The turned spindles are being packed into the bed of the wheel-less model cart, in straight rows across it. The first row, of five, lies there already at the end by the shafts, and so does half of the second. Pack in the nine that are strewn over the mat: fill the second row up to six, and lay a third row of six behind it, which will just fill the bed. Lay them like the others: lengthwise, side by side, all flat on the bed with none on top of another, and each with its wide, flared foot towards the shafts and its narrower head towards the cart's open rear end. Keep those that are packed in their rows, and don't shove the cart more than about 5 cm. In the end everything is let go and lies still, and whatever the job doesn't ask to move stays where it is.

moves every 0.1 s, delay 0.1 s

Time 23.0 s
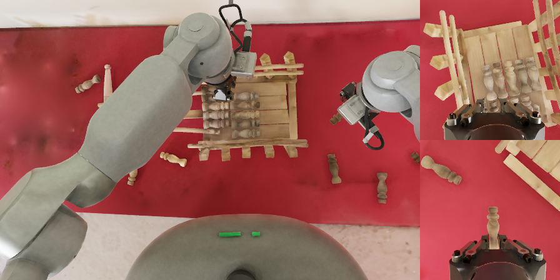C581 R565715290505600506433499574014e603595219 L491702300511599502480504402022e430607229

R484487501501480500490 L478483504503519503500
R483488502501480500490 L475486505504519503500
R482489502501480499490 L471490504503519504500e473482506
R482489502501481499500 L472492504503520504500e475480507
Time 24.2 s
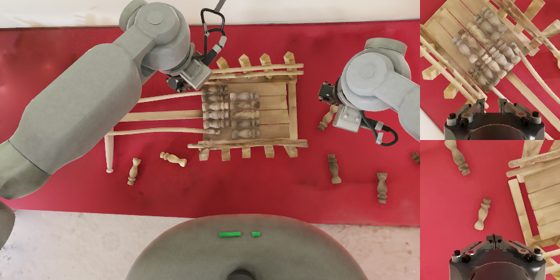C581 R552707293502599511405499530000e603590223 L471694304504600506433507426022e412596233

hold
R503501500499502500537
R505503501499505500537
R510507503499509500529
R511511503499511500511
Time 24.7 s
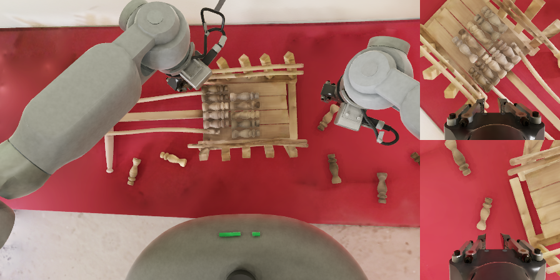C581 R554708293503599510406499534030e603591223 L471694304504600506433507426022e412596233

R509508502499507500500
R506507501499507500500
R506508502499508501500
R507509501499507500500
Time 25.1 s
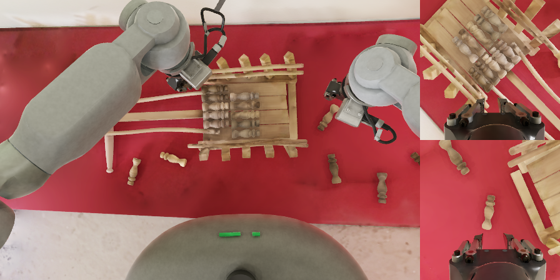C581 R558711294503600508411500545036e602592223 L471694304504600506433507426022e412596233

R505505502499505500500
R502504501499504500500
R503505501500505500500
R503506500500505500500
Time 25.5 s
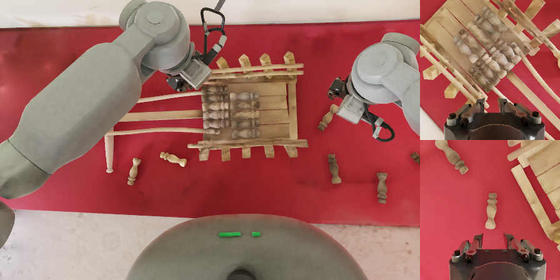C581 R560714294504600507414500551036e600594223 L471694304504600506433507426022e412596233

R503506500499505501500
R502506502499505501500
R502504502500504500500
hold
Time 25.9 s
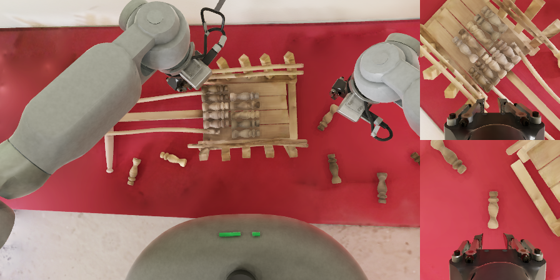C581 R562716294504600506417500556036e599595223 L471694304504600506433507426022e412596233

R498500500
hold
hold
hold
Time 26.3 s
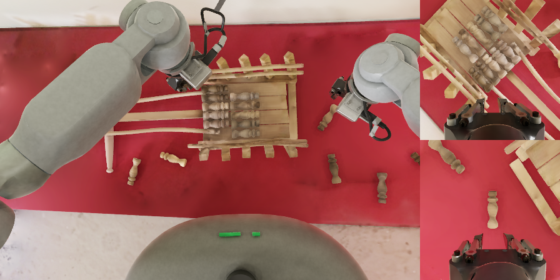C581 R562716295504600506418500557036e599595223 L471694304504600506433507426022e412596233

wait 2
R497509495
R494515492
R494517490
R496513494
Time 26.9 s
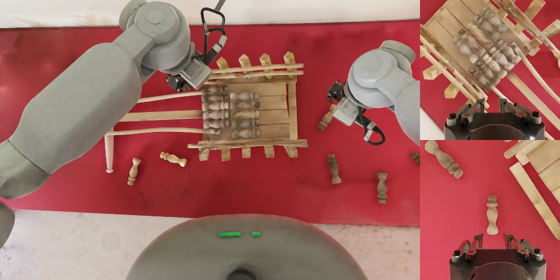C581 R560720292504600506418500558036e597597223 L471694304504600506433507426022e412596233

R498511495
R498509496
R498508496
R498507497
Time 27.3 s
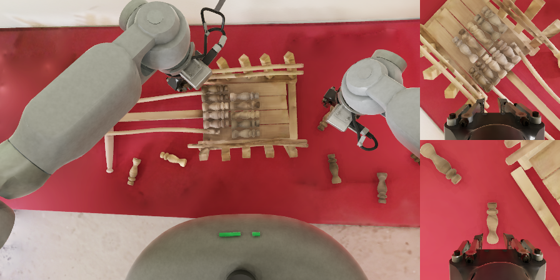C581 R558724291504600506418500558036e596598222 L471694304504600506433507426022e412596233

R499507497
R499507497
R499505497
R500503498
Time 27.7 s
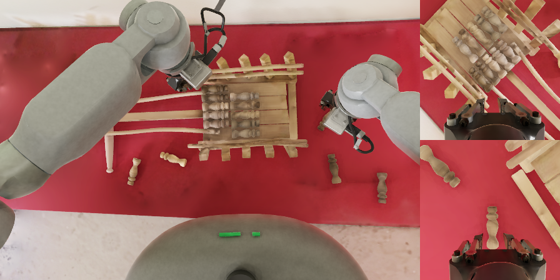C581 R558726289504600506418500558036e595600222 L471694304504600506433507426022e412596233

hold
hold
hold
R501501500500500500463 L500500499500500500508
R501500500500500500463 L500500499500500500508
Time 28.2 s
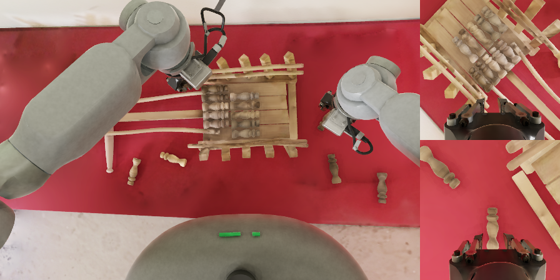C581 R558727289504600506418500557030e595600222 L471694304504600506433507426023e412596233

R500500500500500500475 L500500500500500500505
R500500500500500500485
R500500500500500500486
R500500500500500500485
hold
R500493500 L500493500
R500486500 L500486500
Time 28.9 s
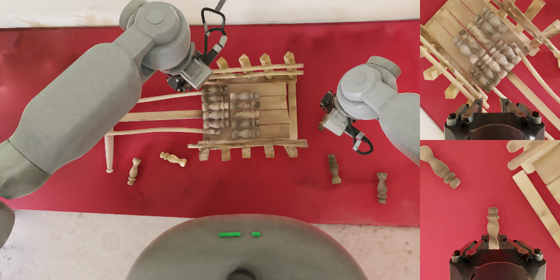C581 R558726289504600506418500557015e595599222 L471694304504600506432507427029e412596233

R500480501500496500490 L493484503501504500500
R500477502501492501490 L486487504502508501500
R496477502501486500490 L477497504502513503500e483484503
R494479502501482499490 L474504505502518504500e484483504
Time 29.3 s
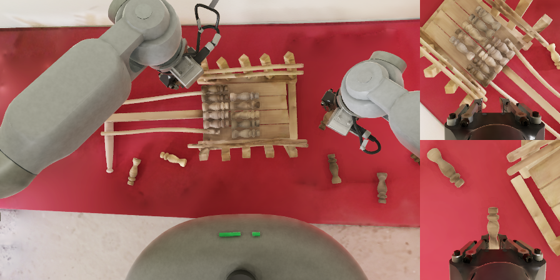C581 R556719289503600506413499550015e599596222 L467689305503600507426507433029e408593233

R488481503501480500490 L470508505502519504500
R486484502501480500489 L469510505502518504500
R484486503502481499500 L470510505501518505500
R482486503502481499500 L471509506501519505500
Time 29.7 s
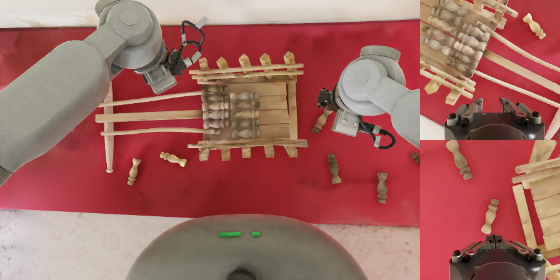C581 R552712290502600509403500524000e601592223 L456693307500600509410504456029e403589234

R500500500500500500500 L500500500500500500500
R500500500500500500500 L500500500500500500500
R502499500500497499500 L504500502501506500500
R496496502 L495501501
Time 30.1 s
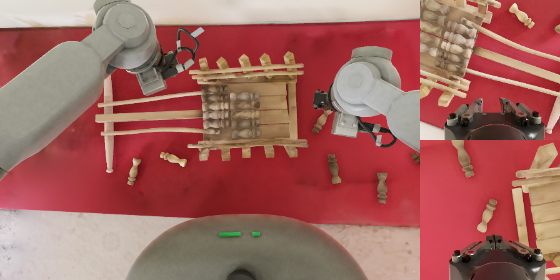C581 R549710291502599510401500515000e601591224 L453694308499600510406502465029e402587234

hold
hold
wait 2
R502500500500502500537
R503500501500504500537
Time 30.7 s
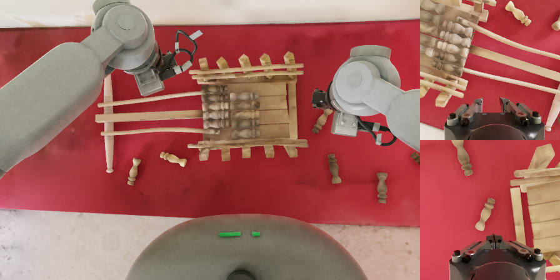C581 R549710291501599510401500515003e601591225 L452694308498599510406502466029e402587234

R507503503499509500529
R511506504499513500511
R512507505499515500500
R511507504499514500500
